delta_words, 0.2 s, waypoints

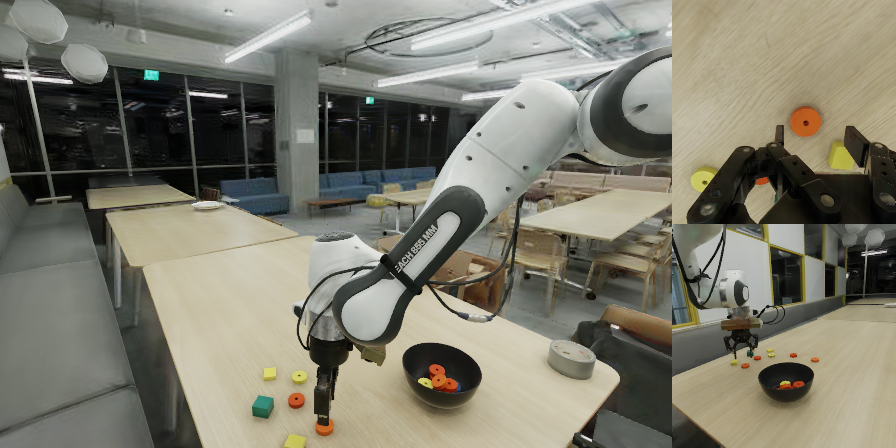R -15 498 526, -3 100 -2, -14 -3 -99, 59. Camera 550, 0 24 97, 100 -1 0

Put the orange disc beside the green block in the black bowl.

R left 1 down 1 away 3 tipaway 1 cw 1 tipright 2 close 1
